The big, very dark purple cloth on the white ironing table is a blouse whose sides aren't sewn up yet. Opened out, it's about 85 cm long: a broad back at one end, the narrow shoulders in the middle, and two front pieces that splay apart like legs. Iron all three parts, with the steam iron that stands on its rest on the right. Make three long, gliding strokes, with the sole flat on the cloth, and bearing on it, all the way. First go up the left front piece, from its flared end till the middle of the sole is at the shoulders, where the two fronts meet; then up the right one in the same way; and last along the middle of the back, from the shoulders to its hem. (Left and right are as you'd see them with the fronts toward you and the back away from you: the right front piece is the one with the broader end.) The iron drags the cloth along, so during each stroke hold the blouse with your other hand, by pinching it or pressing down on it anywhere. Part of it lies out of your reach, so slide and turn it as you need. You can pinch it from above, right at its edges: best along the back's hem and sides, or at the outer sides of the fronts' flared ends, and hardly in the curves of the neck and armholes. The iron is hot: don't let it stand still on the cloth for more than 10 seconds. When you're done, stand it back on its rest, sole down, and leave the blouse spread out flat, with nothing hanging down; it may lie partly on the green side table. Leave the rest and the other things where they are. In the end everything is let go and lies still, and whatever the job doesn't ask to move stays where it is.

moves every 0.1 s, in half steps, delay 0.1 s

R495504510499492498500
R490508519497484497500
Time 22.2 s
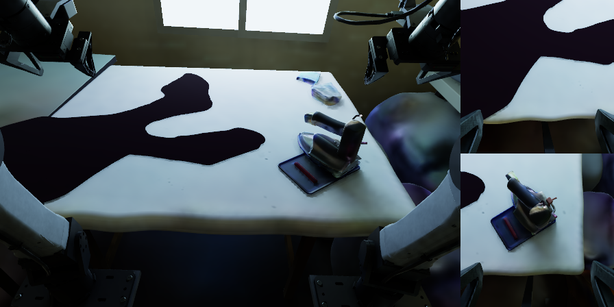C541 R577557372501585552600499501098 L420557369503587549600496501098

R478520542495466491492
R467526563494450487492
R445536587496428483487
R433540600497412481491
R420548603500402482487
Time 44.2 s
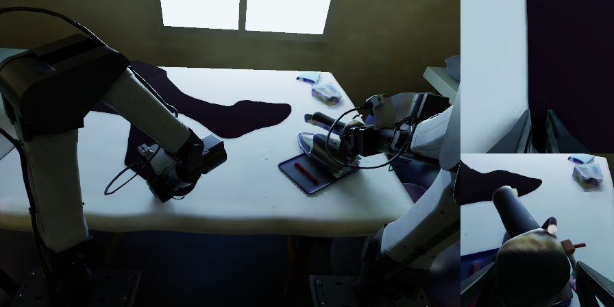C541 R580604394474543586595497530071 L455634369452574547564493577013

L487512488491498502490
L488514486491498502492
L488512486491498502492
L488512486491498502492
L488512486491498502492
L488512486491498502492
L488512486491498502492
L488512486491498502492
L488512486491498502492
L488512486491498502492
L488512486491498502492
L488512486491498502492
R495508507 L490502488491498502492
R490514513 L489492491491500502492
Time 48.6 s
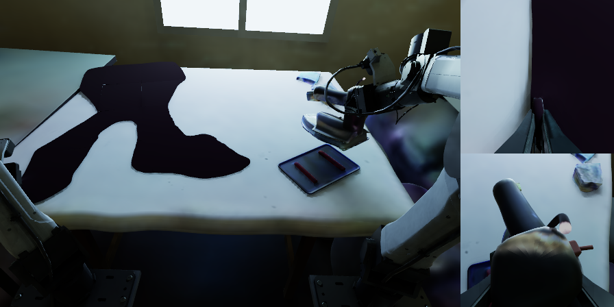C541 R577585401477559578595497531048 L363633367491578561597493522009

R513474534520502493490 L509480526504526505492
R513474534522502492490 L518480527504524505492
R513472534522502492490 L528480526504522505492
R513472534522502492490 L536480532505524503492
R513472534522502492490 L543480532505522503492
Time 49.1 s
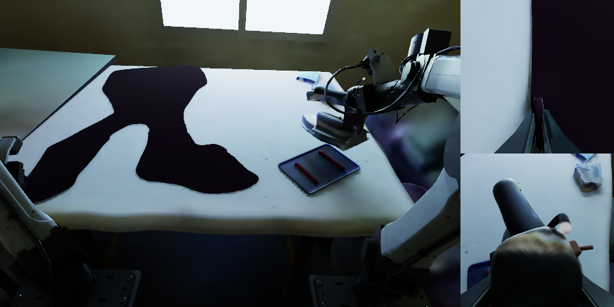C541 R577585401477559577595497531048 L367633370499578562599493510009

R512470532522502492490 L546480529505520503492
R513466531525502492490 L553480525505520503492
R513462531525502492490 L558478521504518505492
R513462531525502492490 L561476522504518505492
R513462531525502492490 L562476523504518505492
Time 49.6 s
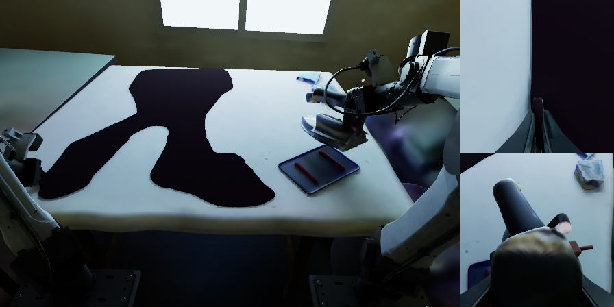C541 R577586401476560577595498531048 L377633374508578562600492497009

R513462531526502491490 L561476522505516506492
R513462531526500491490 L562476520505514506492
R513460531526500491490 L558474521505510506492
R513452534528500489490 L551474522505508506492
R513448536528500489490 L533478519507504508492
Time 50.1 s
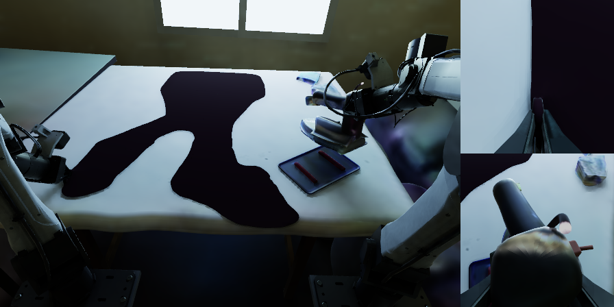C541 R577588400476561576595499531048 L392633377517578560598491485009

R513448536528500489490 L516480515505500509492
R513448536529500491490 L499486511505498509492
R513448536529500491490 L491490511505496509492
R512448535529500491490 L487492509505496509492
R510448536529500491490 L487496506505496509492
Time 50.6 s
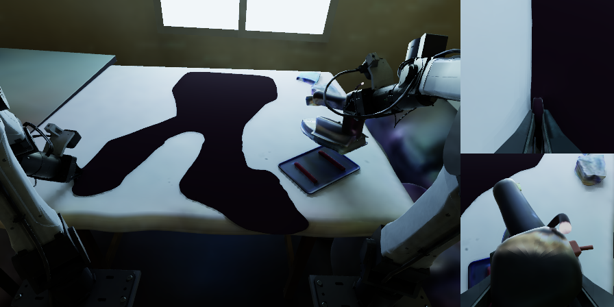C541 R577588400477561576595499530048 L396634378518578560598491482009

R510448536529500491490 L487494506504496507492
R513450536529500491490 L487494506504496507492
R513450536529500491490 L487494506502496506492
R512450535529500491490 L487494506502496506492
R510450536529500491490 L488492505502496506492
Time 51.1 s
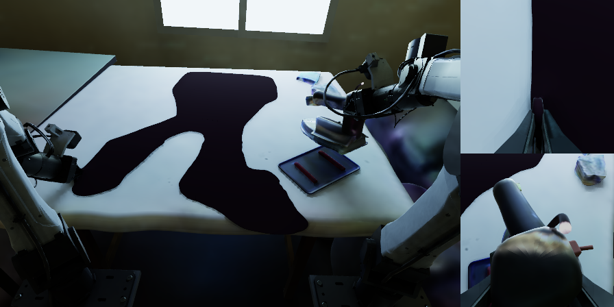C541 R577588400477561576595499530048 L396634379517577561598492482009

R510450536529500491490 L488492505502496506492
R512450535529500491490 L488492505502496506492
R513450536529500491490 L490494504501496504492
R512450535529500491490 L493494504
R510450536529500491490 L496494501
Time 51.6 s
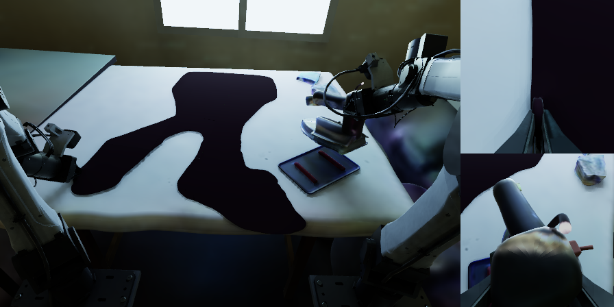C541 R577588400477561576595499530048 L395634379516577562598494483009

R510450536529500491490 L496494501
R512450535529500491490 L498494501
R513450536529500491490 L498494501
R513450536529500491490 L498494501
R510450536529500491490 L501496502
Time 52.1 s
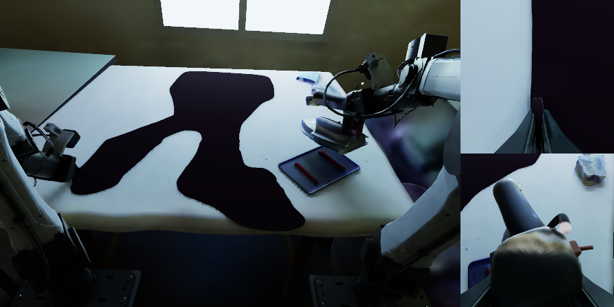C541 R577588400477561576595499530048 L394634379514577562599495484009

R510450536529500491490
R512450535529500491490
R513450536529500491490
R513450536529500491490
R492450533529500491490
R475450532529498491490
R433448523530500495490
R395446516533500498490
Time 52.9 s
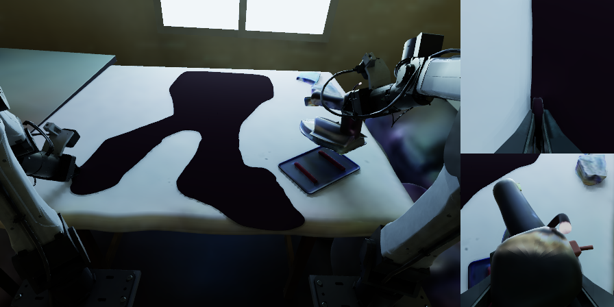C541 R573588400478561576595497531048 L394633379514577562599495484009

R367446509534502503490
R358446509532504507490
R366444516533512508490
R381442524536522508490
R394436530541530507490
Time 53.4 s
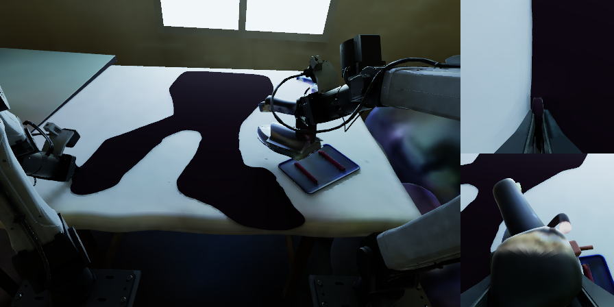C541 R538589392467563570590499543048 L394633379514577562599495484009

R399430537543536510490
R399426545545540512490
R394426552546542516490
R388426557544544517490
R388414560547546518490
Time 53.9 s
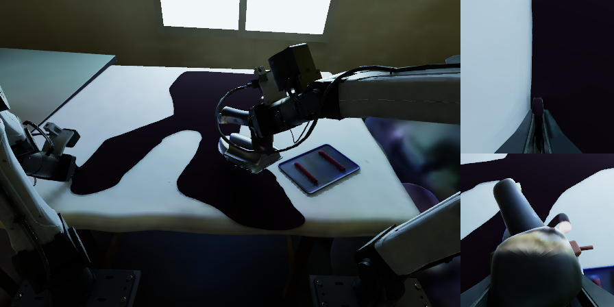C541 R513593384467565569589497545048 L394633379514577562599495484009

R388398563552548521490
R389388564554552522490
R392388561555554524490
R396394560554554522490
R404404551551554517490
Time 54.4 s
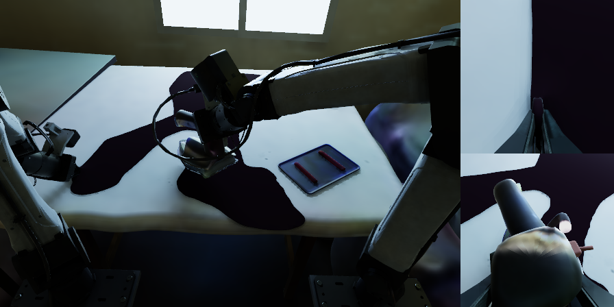C541 R480591381467561572590497544048 L394633379514577562599495484009

R410412546549556514490
R416414543548556509490
R422414541549558508490
R429412537551558507490
R436410536553558507490
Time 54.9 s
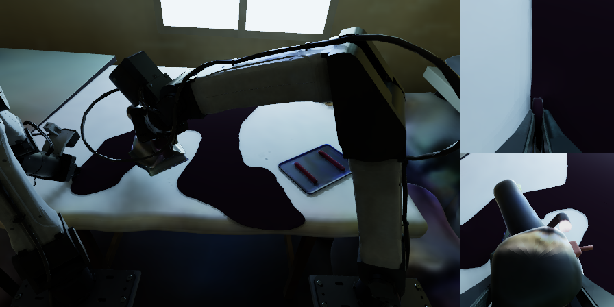C541 R450590378467558575591498542048 L394633379514577562599495484009

R453420538555558508490
R469432537555558508490
R493458538555558508490
R510478536555558508490
R535516531552554505490
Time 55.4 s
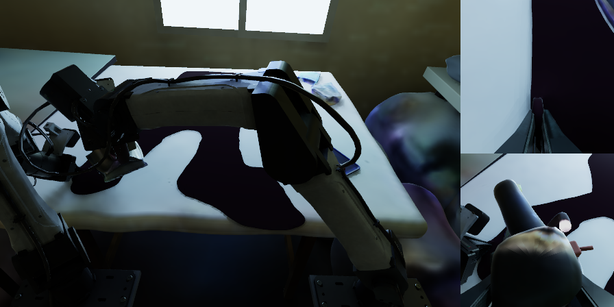C541 R430594373466554577591499541048 L394633379514577562599495484009

R545542527551550504490
R565572526549544492490
R579596524546540476490
R594586535543540461490
R608586542540538445490
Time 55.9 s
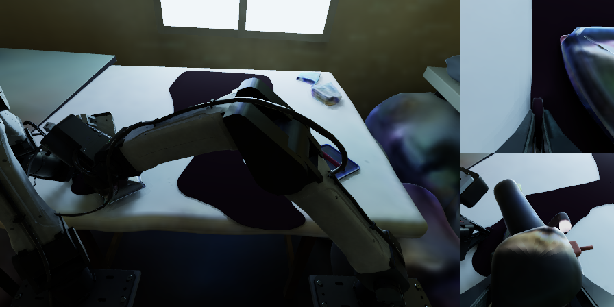C541 R429607368466547581592499539048 L394633379514577562599495484009

R616564564544544441490
R623546581550550444490
R627544604545554445490
R633542623542558448490
R637542641539560450490
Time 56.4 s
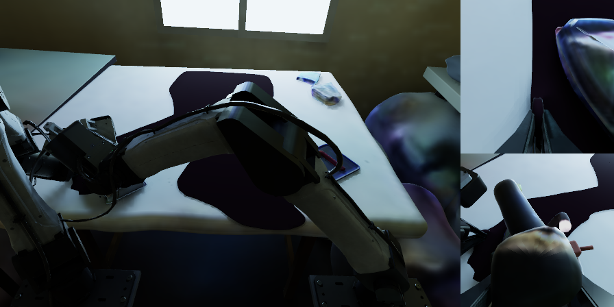C541 R429608372467543584592496539048 L394633380514577562599495484009

R638540648535560449490
R638540648532560448490 L499502496
R634542640529558448490 L497502497
R635546629527556448490 L497502497
R636548618522552446490 L497502497
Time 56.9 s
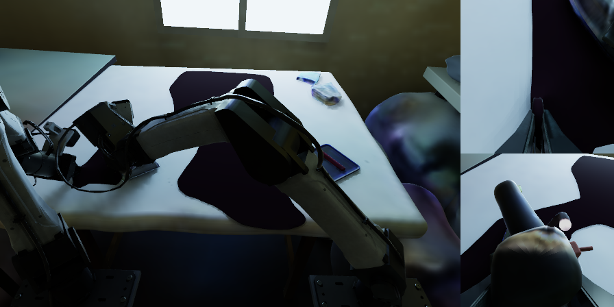C541 R434608391474541588595495530048 L394633380515577563599494484009

R641552611521552448490
R644554608518550447490
R649556609517552449490
R653556611515552447490
R662560606515554447490
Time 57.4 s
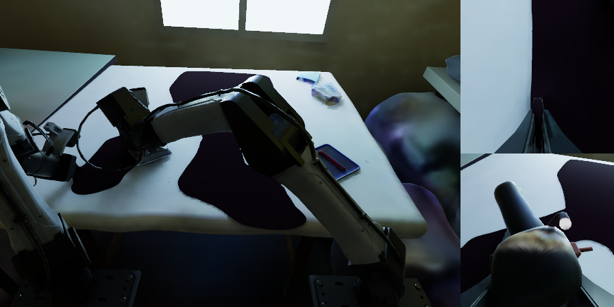C541 R441608407479541589597495525048 L395633379515577562598494484009

R669562598514556446490
R674562588513558444490
R676562581513560444490
R679564573511560443490
R682566567509562442490
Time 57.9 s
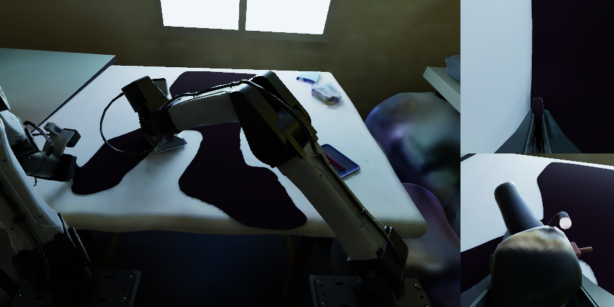C541 R452607420486540590598494517048 L395633379515577562598494484009

R688566559507564441490
R695568551506566439490
R700568542506568437490
R707568532505570435490
R715566526505572435490
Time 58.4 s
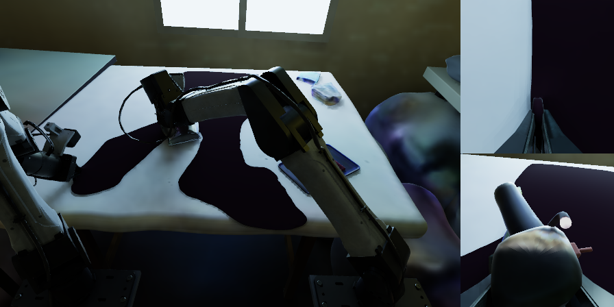C541 R462608429494540591600496508048 L395633379515577562598494483009

R722564522503576434490
R731562517501578431490 L500500503
R743560518500580429490
R726554514499576435490
R702548508497570442490
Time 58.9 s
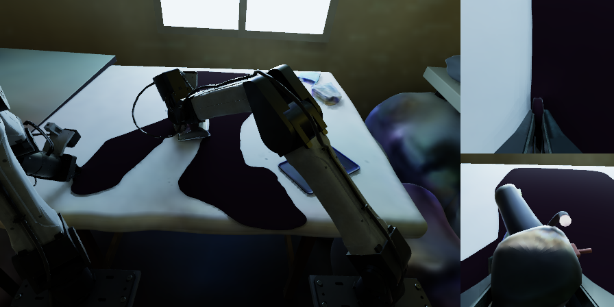C541 R472608435503538592600497498048 L395633379515577562598494483009

R666500505504564459490
R630454504510558475490
R617388507514556485490
R614322513519556494490
R600318506509542495490
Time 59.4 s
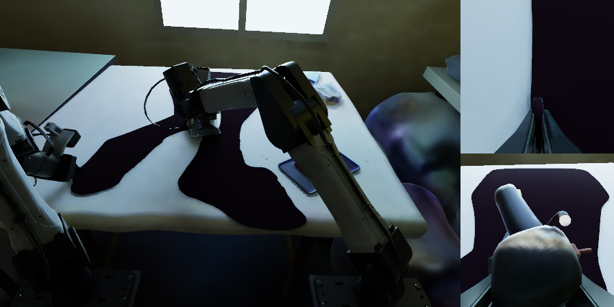C541 R479606437510542590599497490048 L394633379515577562598494484009

R580322497504530499490
R552358484504518505490
R532394473504508507490
R527410476512512505490
R534410484518518500490
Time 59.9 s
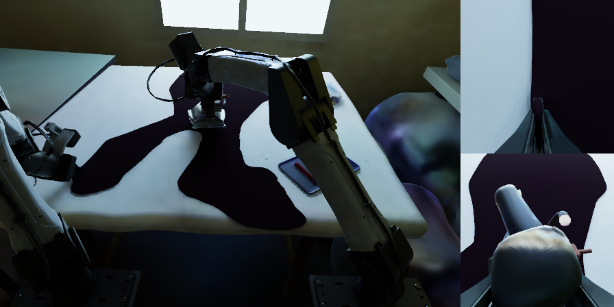C541 R481599436503560580600500496048 L394633379514577562599495484009

R544402496526524496490
R551402501529528494490
R552402502530528492490
R554402504529528491490
R554404504529528491490
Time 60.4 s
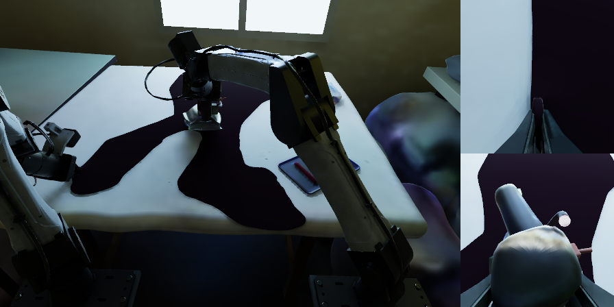C541 R480599434501562579600502498048 L394633379514577562599495484009

R552408511530528492490
R548412519534528494490
R545420527534530494490
R542434533533530495490
R537450534532528494490
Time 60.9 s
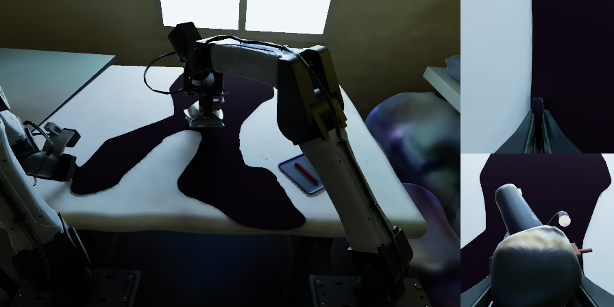C541 R482592431502561579600501497048 L394633379514577562599495484009

R533460532529526494490
R526462530526522496490
R522464529524520498490
R516466528523518499490
R511468525523514502490
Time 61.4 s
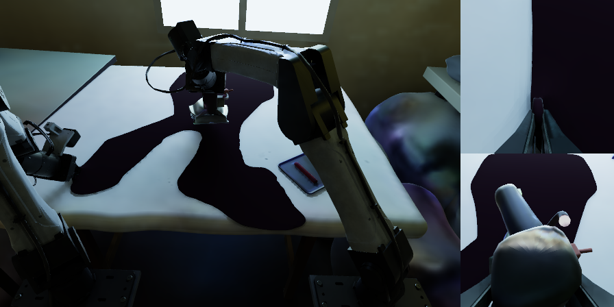C541 R485591432508558581600497492048 L394633379514577562599495484009

R507470523521512503490
R501474523520510504490
R497476521517506507490
R491478521515504508490
R489480520513502510490
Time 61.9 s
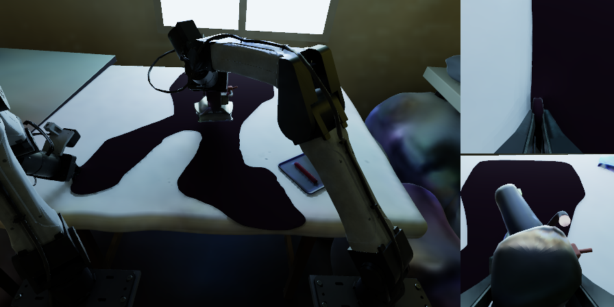C541 R488589432514555583599494487048 L394633379514577562599495484009

R484480519513500510490
R484480519513500510490
R484482519513500510490
R487482519513500510490
R491484502513498510490
R495484485513496510490
R507488444513488510490
R521480405511482509490
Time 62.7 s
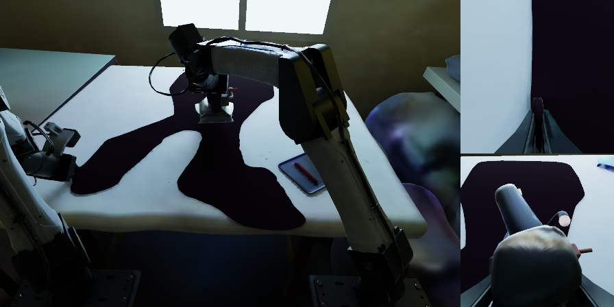C541 R489593430514554583599493488048 L394633379514577562599495484009

R522464375513476512490
R514448369516470518490
R499444374519468526490
R493456379519466528490
R491478379515464527490
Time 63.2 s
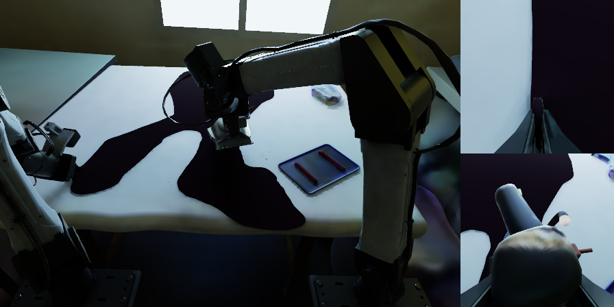C541 R500590401505554584599489501048 L394633379514577562599495484009

R494506373509464519490
R498530369500464513490
R501542367497464508490
R505556374498470507490
R509564382497476505490
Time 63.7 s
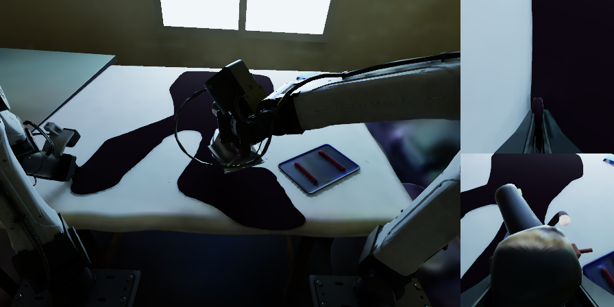C541 R505589374488551585598492519048 L394633379514577562599495484009

R517584398500488503490
R528600410502498499490
R545624427503504492490
R557636438502506487490 L502500499500502500492
R568640450499506480490
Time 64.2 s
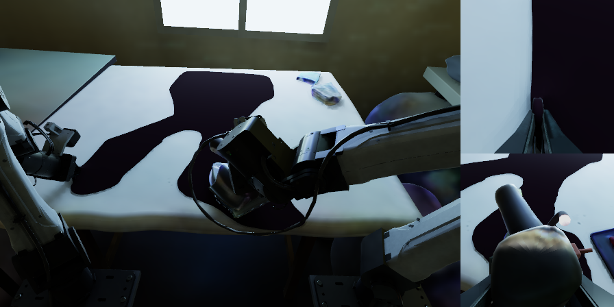C541 R509602354479552583595492530048 L394633379514577562599495484009

R576644456492502470490
R581644462489498454490
R586644465487494440490
R578624483493498437490
R570610498499500438490
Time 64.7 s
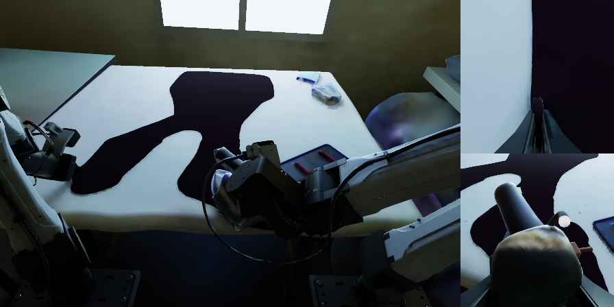C541 R511607351477544587596498527048 L394633379514577562599495484009

R555608521496502440490
R544608539492504448490
R531608555488504452490
R517608559483500456490
R503606558478494459490
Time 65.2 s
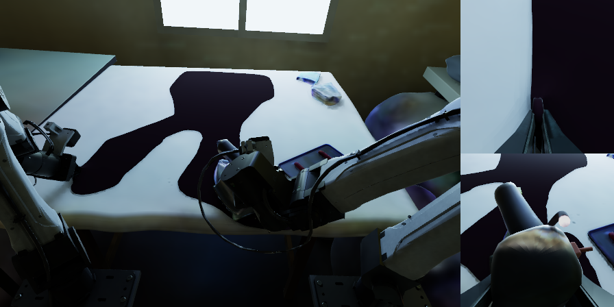C541 R510607362487539591598494517048 L394633380515577562598494483009

R492608555474490464490
R485610553474486467490
R479614552472484471490
R476616552471484472490
R475618553472484474490
